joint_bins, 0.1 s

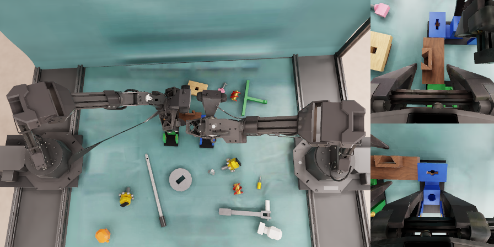R joints -9 20 15 -17 53 94, 113 -68 44, 25 1 -97, -4 -100 -2, 30. L joints 26 19 24 -55 20 76, 163 8 40, -3 -61 -79, -100 3 1, 53. Camera -159 -6 1039, 28 2 -96, 1 -100 -1

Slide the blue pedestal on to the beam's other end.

128 128 127 128 129 128 162 128 128 128 128 128 128 197
